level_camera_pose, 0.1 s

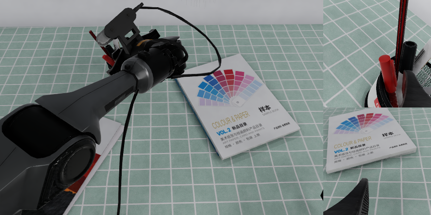R 322 435 158, -15 37 92, 99 10 12, 100. L -97 431 509, -50 52 69, 68 -27 69, 28. Camera 569, 0 79 62, 100 0 0
R581609290485537592599510512100 L476608377450552569568473569028

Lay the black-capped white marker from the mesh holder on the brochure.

L474607378447551568566474571027
